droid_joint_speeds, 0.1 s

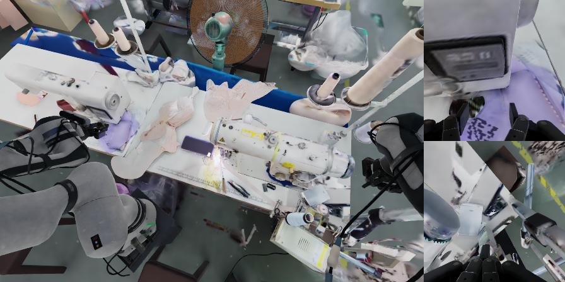R joints 15 15 -13 -103 -1 105 25, 566 -297 259, -20 -9 -98, -38 -91 16, 0. L joints -26 -42 108 -150 -61 178 138, 176 749 64, 66 21 -73, 27 -96 -4, 58. Camera 134 23 920, 34 26 -91, 61 -79 0

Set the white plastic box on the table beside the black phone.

[-0.11, 0.19, -0.01, 0.22, 0.12, -0.09, -0.10, 1.00, 0.00, 0.00, 0.00, 0.00, 0.00, 0.00, 0.00, 0.35]
